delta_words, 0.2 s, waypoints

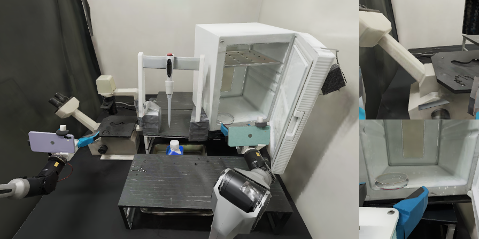R 252 499 683, 1 3 100, 100 -1 -1, 105. L -458 530 691, 2 4 100, 100 7 -2, 116. Camera 599, 0 56 83, 100 0 0

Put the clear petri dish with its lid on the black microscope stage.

R right 5 up 2 away 23 tipaway 0 close 1 L right 0
